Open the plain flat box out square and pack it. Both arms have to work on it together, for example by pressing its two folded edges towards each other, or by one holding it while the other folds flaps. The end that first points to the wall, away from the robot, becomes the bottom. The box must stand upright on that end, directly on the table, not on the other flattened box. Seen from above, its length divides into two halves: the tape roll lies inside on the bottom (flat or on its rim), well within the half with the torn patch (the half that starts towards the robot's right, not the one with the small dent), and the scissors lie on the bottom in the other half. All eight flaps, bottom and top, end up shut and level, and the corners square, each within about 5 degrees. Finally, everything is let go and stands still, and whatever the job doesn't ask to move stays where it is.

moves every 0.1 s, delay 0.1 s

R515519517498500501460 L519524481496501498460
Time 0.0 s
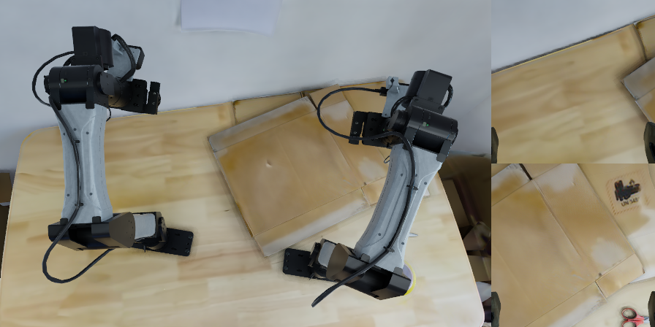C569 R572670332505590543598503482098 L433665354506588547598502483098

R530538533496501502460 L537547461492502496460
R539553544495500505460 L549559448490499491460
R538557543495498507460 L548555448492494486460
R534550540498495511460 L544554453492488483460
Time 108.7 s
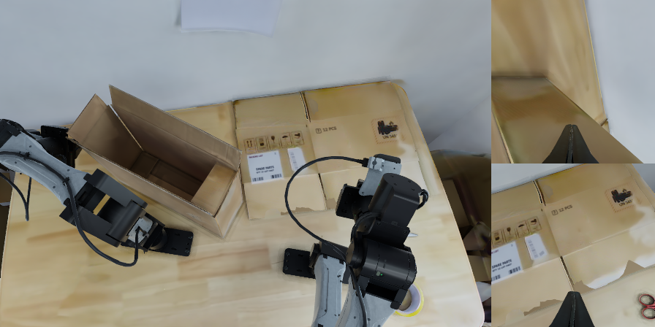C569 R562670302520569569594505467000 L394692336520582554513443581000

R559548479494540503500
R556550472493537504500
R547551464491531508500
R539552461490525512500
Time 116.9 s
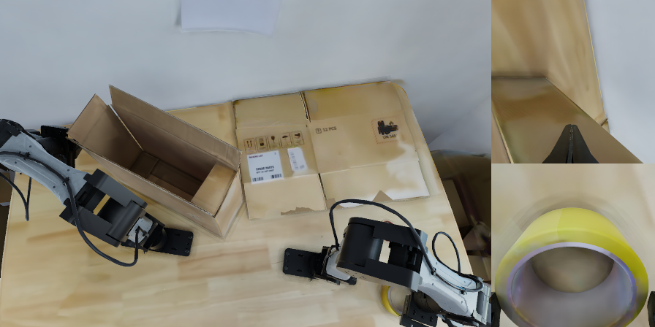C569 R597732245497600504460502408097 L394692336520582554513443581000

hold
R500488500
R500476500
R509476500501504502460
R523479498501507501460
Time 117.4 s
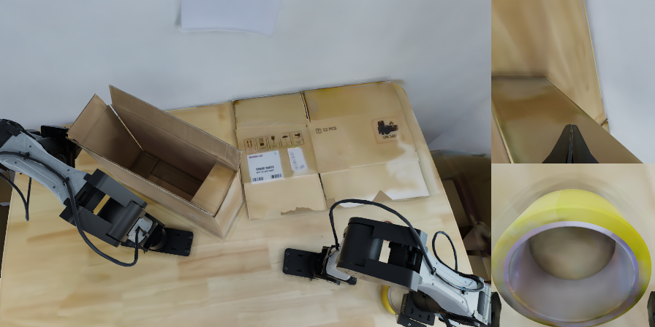C569 R595729245493600506460502408077 L394692336520582554513443581000

R526488500504512505460
R523495504506514509478
R522496506506517510489
R522496507506519511500
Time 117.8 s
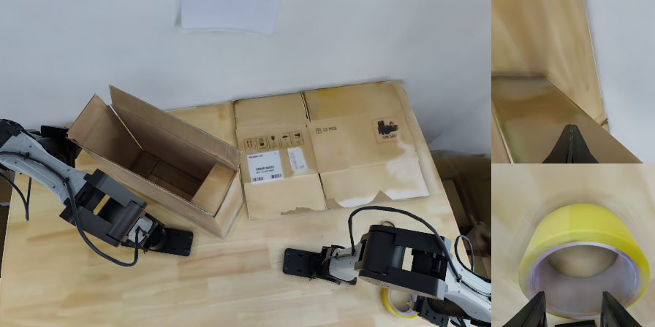C569 R601728247482598513451503413037 L394692336520582554513443581000

R518499509506519510500
R516501510505518509500
R511504511504514506500
R510506510502510504500
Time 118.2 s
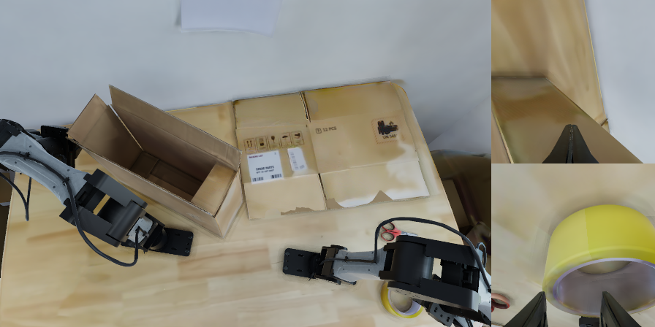C569 R604730250472593523438501422037 L394692336520582554513443581000

R507508507501507501500
R506509505500505500500
R502510503499504500500
R498508504500503502500
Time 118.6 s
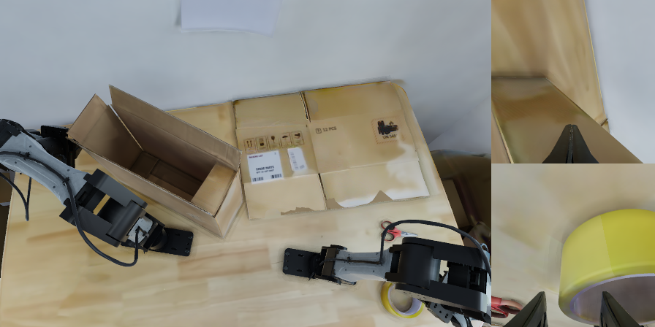C569 R605733252473593525435501424037 L394692336520582554513443581000

R497507504
R498508503
R497509503
R497509503
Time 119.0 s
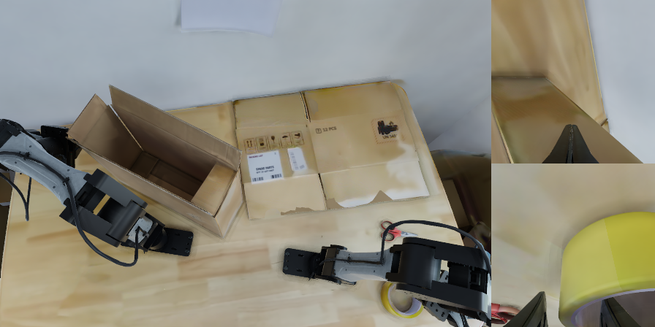C569 R604735253473593525434501425037 L394692336520582554513443581000

R497508503
R498505503
R499503502
R500502502
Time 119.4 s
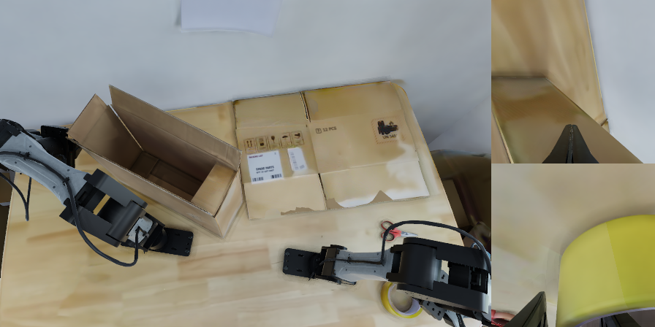C569 R604736253473593525434501425037 L394692336520582554513443581000

R500502502
R500502501
R500502501
hold
hold
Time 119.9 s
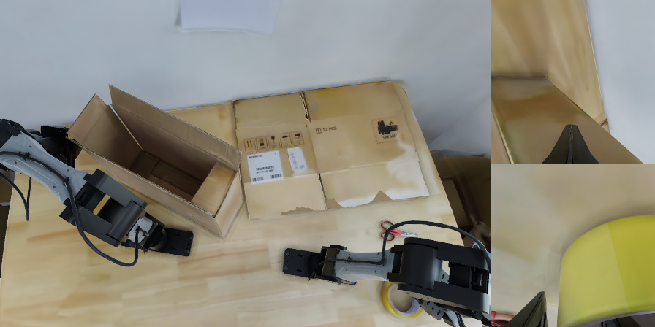C569 R604737253472593525433500425037 L394692336520582554513443581000

hold
hold
hold
R500500500500499500463
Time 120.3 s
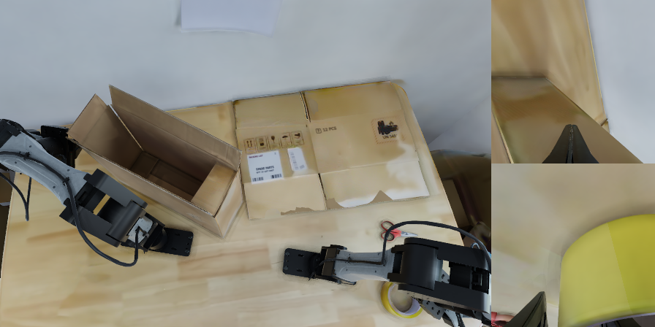C569 R604737253472593525433500426037 L394692336520582554513443581000

R500500500500499500463
R500500499499499499486
R500500499499499500487
R500500499499499500487
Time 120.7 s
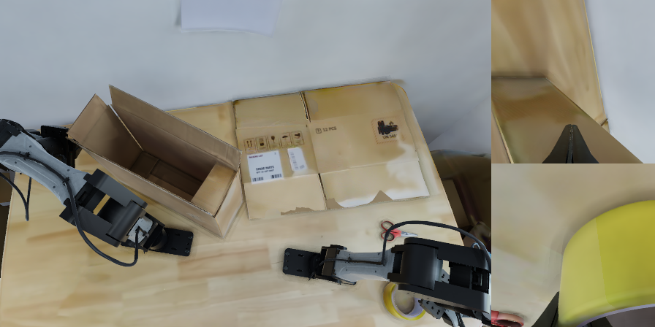C569 R604737254472593526433500426014 L394692336520582554513443581000

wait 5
R500490499496500495490
R501480499491501491490
R501475498484503485490
R502472495478505481490
R501476493475507479490
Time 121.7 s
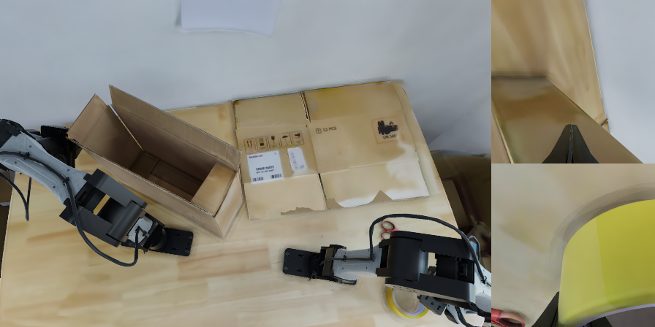C569 R605733255486598515434502425014 L394692336520582554513443581000

R499481491474508480490
R498485490473510480490
R498486488473511480490
R498487486472512479490
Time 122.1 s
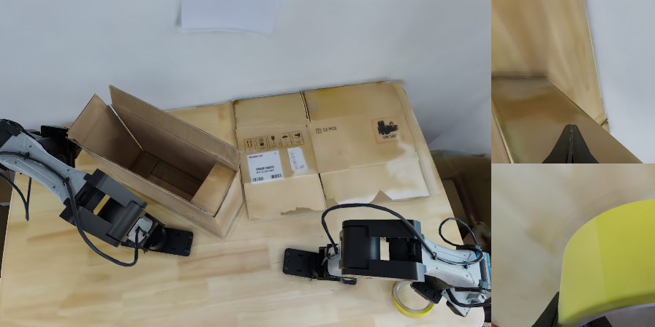C569 R606730256510599491432500426014 L394692336520582554513443581000

R498487485472512478490
R498489484471512477490
R499489482471513476490
R499489481471513476490
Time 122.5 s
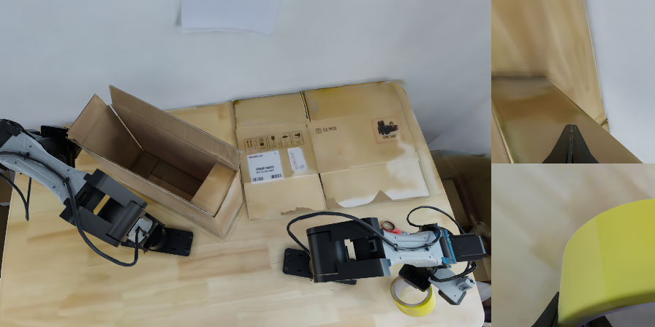C569 R606731256532589467430499429014 L394692336520582554513443581000

R498488480470514475490
R499488480470514473490
R499488480470514472490
R497490480469514473490
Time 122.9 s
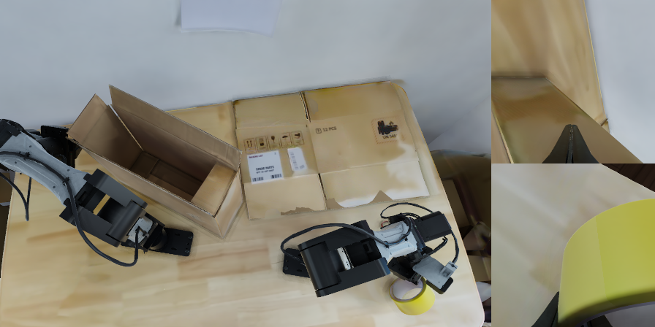C569 R608733255550567446426501433014 L394692336520582554513443581000

R496491481469513473490
R495487482476511480490
R492486484484509489490
R496485488491507492490
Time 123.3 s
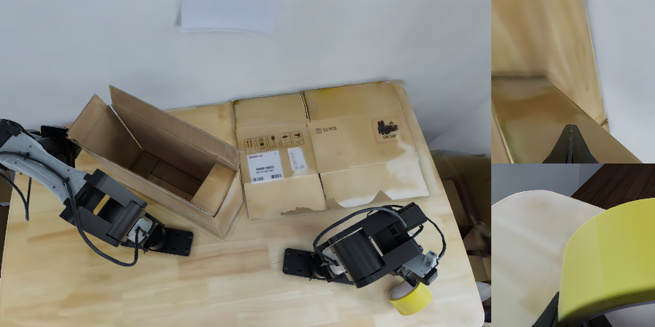C569 R607735252556544430422500438014 L394692336520582554513443581000

R499486492494505493490
R499488493495504495490
R499489494496503495490
R500490495497503496490
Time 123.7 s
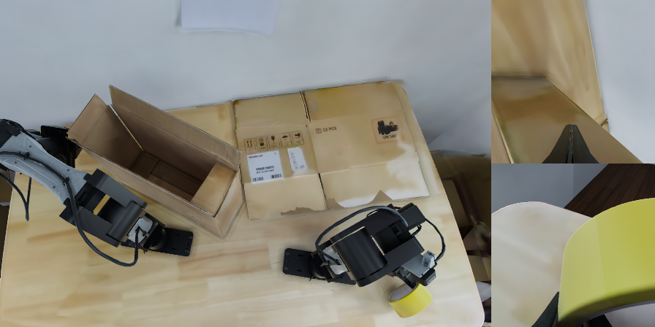C569 R607733251555540427420501440014 L394692336520582554513443581000

R500493497498502497490
R500495499
R501497500
R501498500
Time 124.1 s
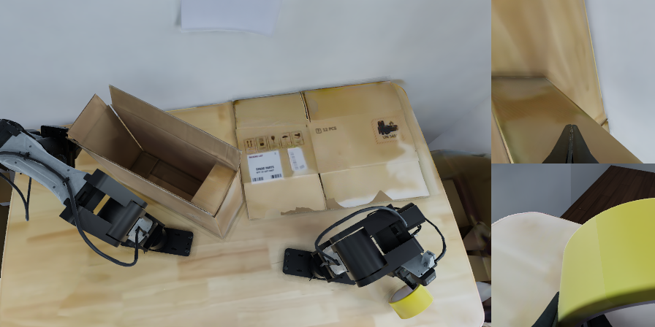C569 R607731250555537425419503441014 L394692336520582554513443581000

hold
hold
hold
hold
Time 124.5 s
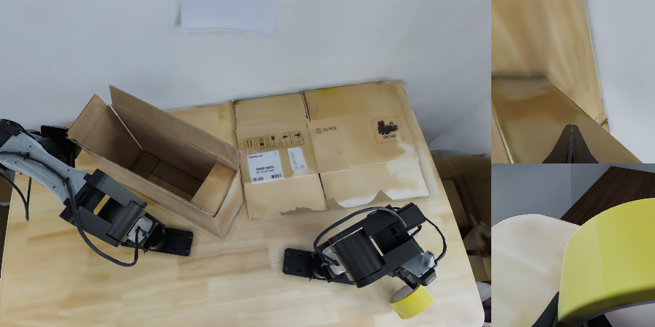C569 R607731250556537425419503441014 L394692336520582554513443581000

R501503501
R501506501
R501508501
R500510500
R498512499
R497512499
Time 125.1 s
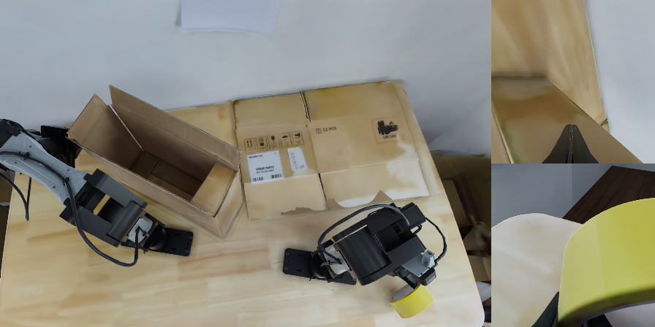C569 R609732251556536426419505441014 L394692336520582554513443581000

R495512498499499503490
R496511498499500503490
R496511498499500503490
R496511498499499503490
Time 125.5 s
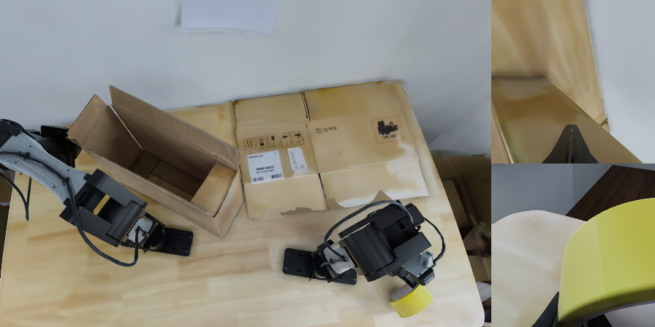C569 R608734251556536426419504441014 L394692336520582554513443581000

R497510499
R495511498498500504490
R495512498498500504490
R496511498499500503490
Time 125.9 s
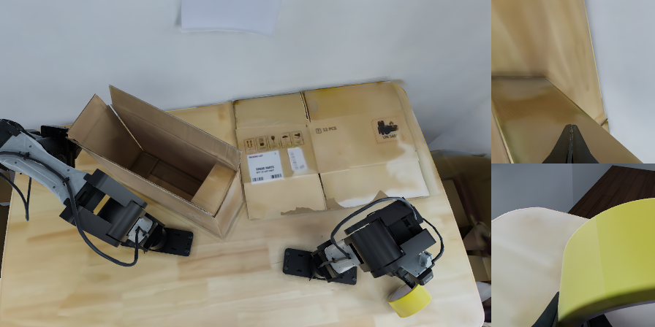C569 R608735250556535425419503442014 L394692336520582554513443581000

R497511499
R496513500501499503490
R496513500502498504490
R496513500503498504490
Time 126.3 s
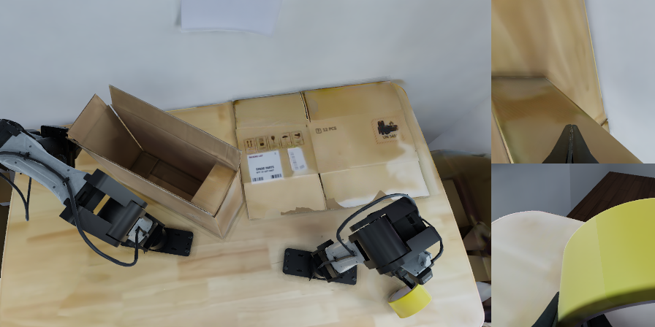C569 R609735250556532424419504442014 L394692336520582554513443581000

R500500500500500500490
hold
hold
hold
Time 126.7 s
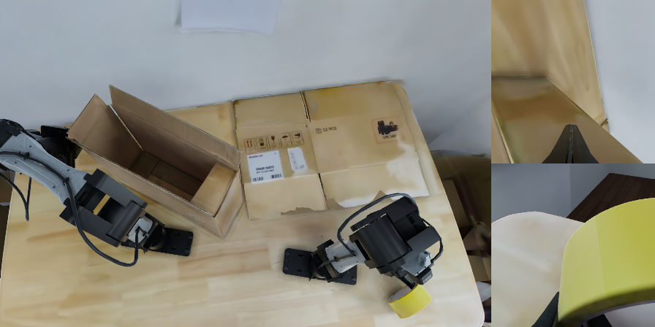C569 R608735250556532424419504442014 L394692336520582554513443581000

R501500501501500499526
R501500500501500499526
R501500500501500500520
hold
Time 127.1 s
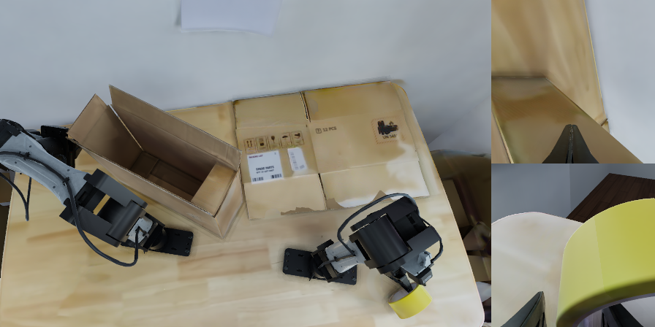C569 R608735250556532424419504442039 L394692336520582554513443581000

hold
hold
hold
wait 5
R495498509
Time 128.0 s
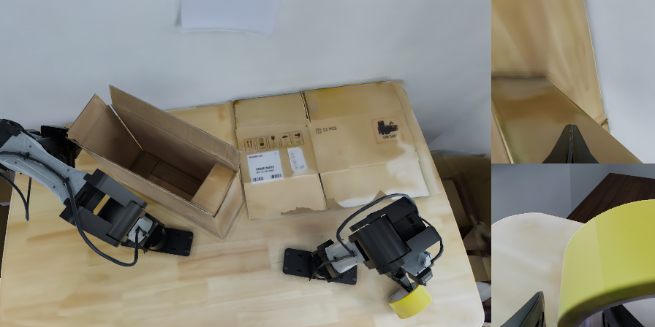C569 R609735250556532424419504442039 L394692336520582554513443581000

R489495517
R490490526503500492500
R493487529507502485500
R498474523515498487539
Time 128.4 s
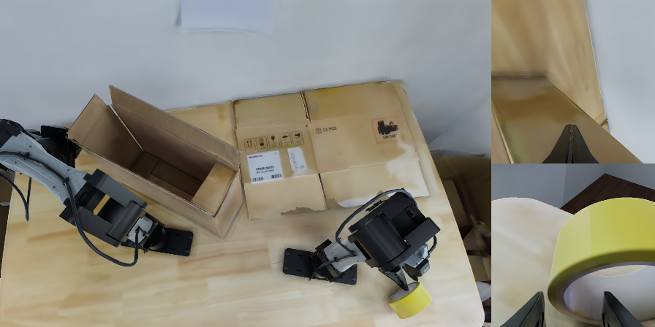C569 R602732255553534422421487440039 L394692336520582554513443581000

R503462517522494491539
R500452509521484501518
R493455503512474513500
R487474498498466525500
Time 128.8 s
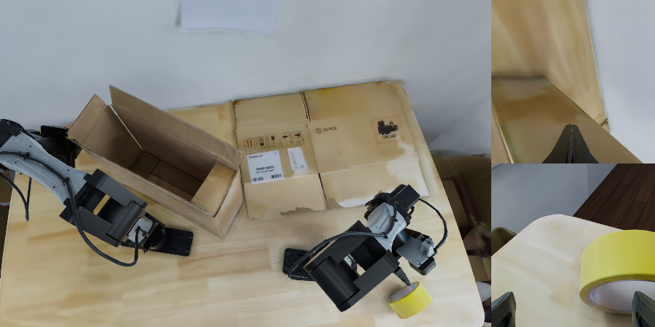C569 R604715259566545440427519434078 L394692336520582554513443581000

R484492499486461533500
R486513503479460539500
R489524506477461541500
R491526507478462540500
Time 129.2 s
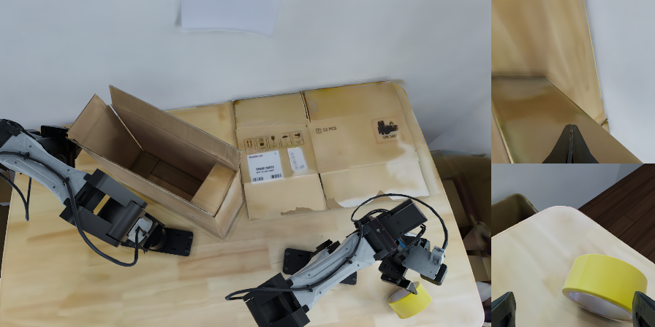C569 R598711256568559455450492414078 L394692336520582554513443581000

R490523507481462539500
R491515506485461537500
R493506506489461535500
R496496506494458533500
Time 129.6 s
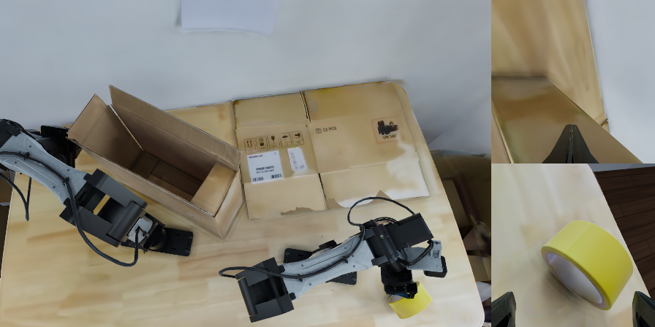C569 R594716253554576462486464408078 L394692336520582554513443581000

R497492505498457533500
R503486500508456531500
R509483497516456529500
R518488488529462521500
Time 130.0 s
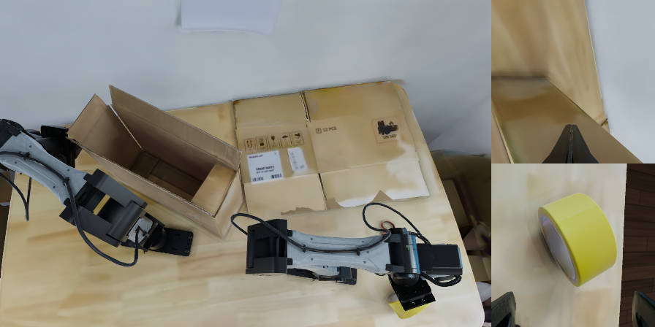C569 R591710246529593477524469408078 L394692336520582554513443581000

R525493482538468512500
R524497492530475503500
R521497504518480494500
R514494512508486491500
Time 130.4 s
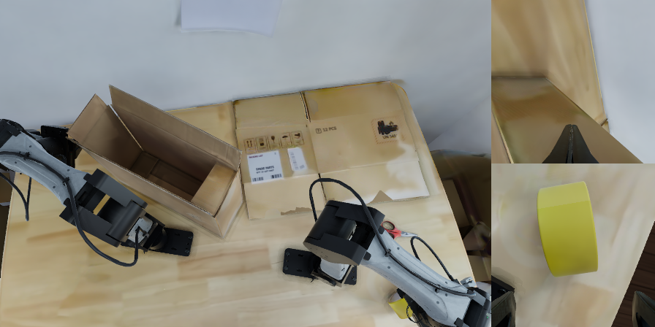C569 R596711239515598511545503411078 L394692336520582554513443581000

R510495509505492494500
R507496506504495496500
R506497505503497497500
R505498504502498498500
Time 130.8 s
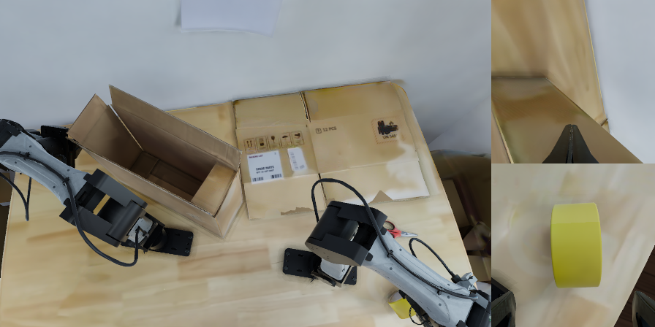C569 R598710241519597514550503414078 L394692336520582554513443581000

R503500502
R502500501
hold
hold
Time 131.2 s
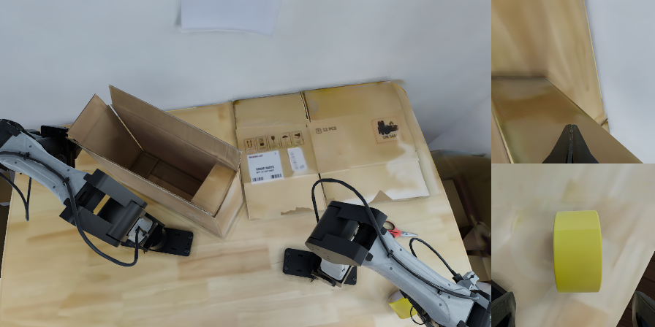C569 R598709242520597516551504414078 L394692336520582554513443581000

hold
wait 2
R503510500
R506519500
R504519501
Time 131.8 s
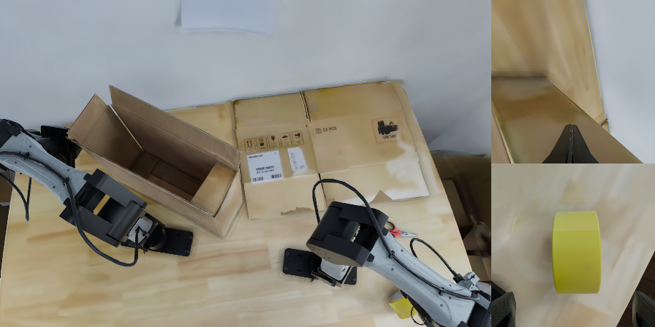C569 R601710241522597514552501414078 L394692336520582554513443581000

R498525505502500504500
R499526506502500503500
R498527506502501503500
R496522506502501504500
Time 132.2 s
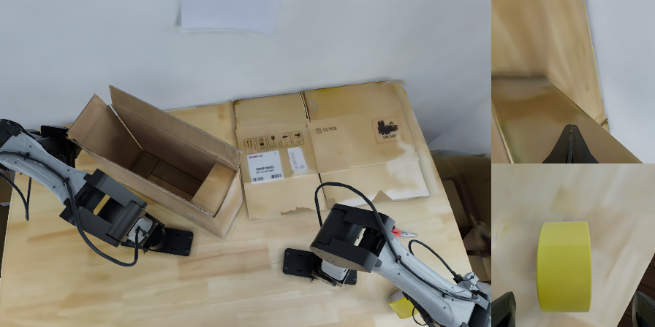C569 R602715241521597515553502415078 L394692336520582554513443581000

R495519506502501504500
R496518506502501503500
R495519506502502503500
R495519506502502503500
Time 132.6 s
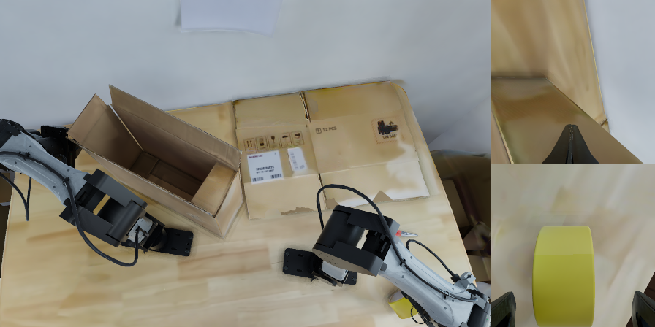C569 R603718241521597515553502415078 L394692336520582554513443581000

R495519506502502503500
R495519506502502503500
R494517506502501503500
R494514506502501504500
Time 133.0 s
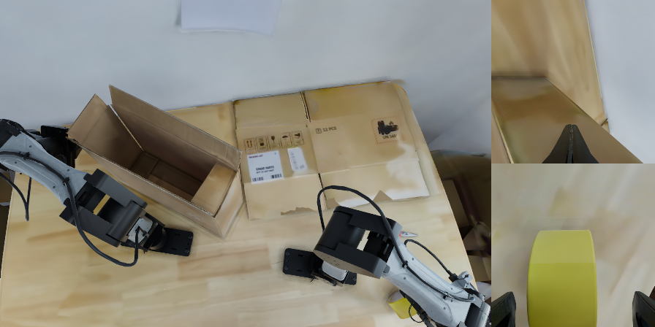C569 R603721242521597516553502415078 L394692336520582554513443581000

R494512505501501503500
R494510504501502503460
R493510504501502503460
R493510504501502503460
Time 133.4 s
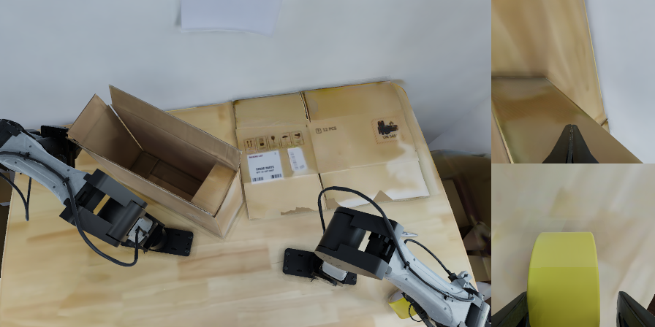C569 R604722242521597516553503415045 L394692336520582554513443581000

R493509504501501503460
R493509503501501503460
R493509503501500503460
R493509503501500503490
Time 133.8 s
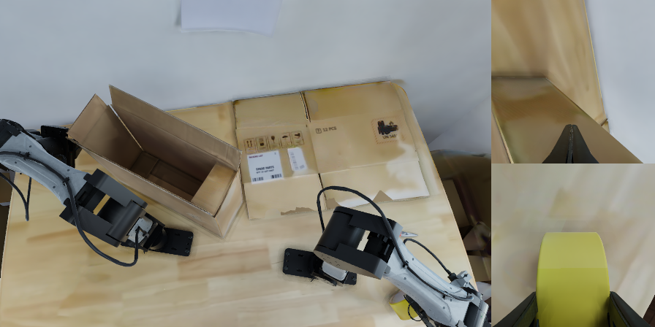C569 R604722242522596515552502415045 L394692336520582554513443581000

R493509503501500503490
R493509503501500503490
R493509503501500503490
R493509503501500504490
R493509503501500504490
R493509503501500503490
R493509503501500503490
R493509503501500503490
R493509503501500504490
R495510501501500504514
R497510499501500504511
R497510498501500504509
R498506498
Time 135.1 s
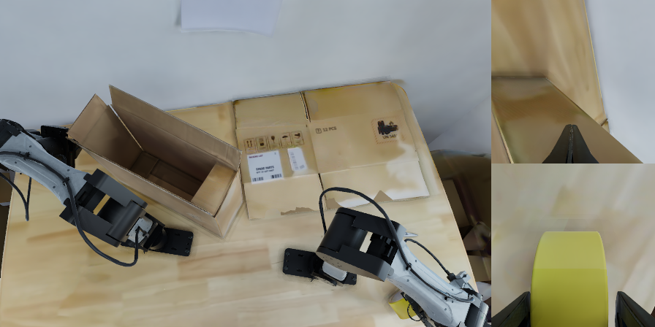C569 R603724243519597517552505415055 L394692336520582554513443581000

R499503498
R498502498
R498503498
R498503498
R498502498
R498502499500500500460
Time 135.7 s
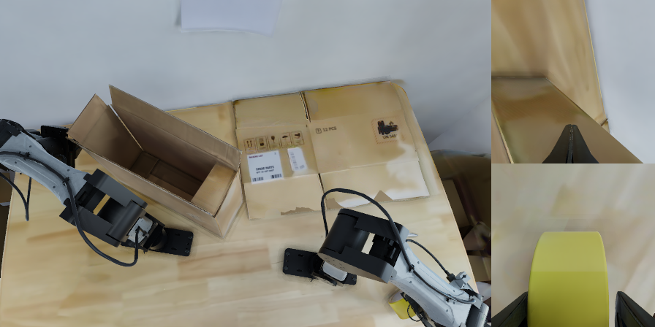C569 R603724242519597517552505415055 L394692336520582554513443581000

R499501499500500500460
R499501499500500500460
R499501499500500500460
R499501499500500500460
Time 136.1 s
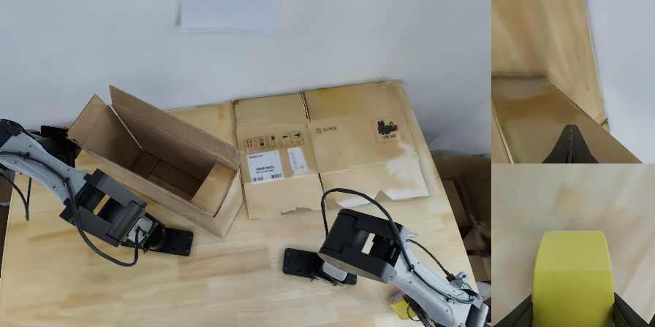C569 R603724242519597517552505415045 L394692336520582554513443581000

hold
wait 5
R499486500
R499471500
R501471498
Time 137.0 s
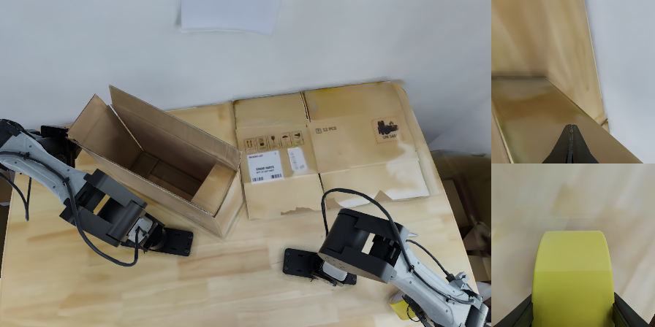C569 R601723244515597519552509415045 L394692336520582554513443581000

R509475494497500495490
R510481494496500495490
R508483495497500495490
R508483495497500495490
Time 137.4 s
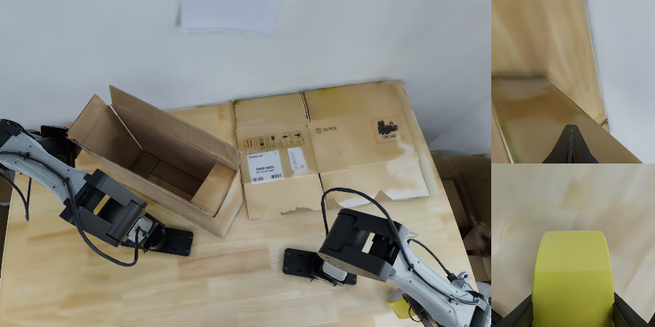C569 R601721243515597519552509415045 L394692336520582554513443581000

R509483496497500495490
R507486497498500496490
R503492499
R501497501
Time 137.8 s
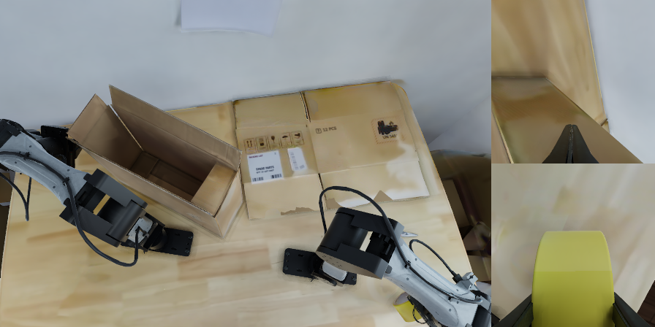C569 R603717242519597516552504415045 L394692336520582554513443581000

hold
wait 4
R512484517498494495490
R524468534496489490490
R528457549495485486490
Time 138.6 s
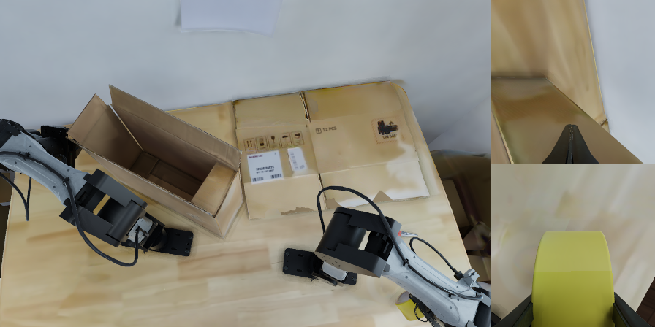C569 R607713247522596516559500419045 L394692336520582554513443581000

R524456553497486485490
R513460557500486488490
R507462558501487489490
R500462559503486489490
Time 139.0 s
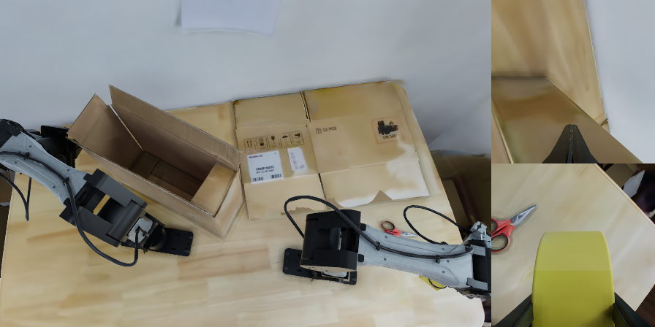C569 R613697267534592520574487434045 L394692336520582554513443581000

R494463559504486489490
R486464558505486491490
R480466558506486492490
R473468555507485493490
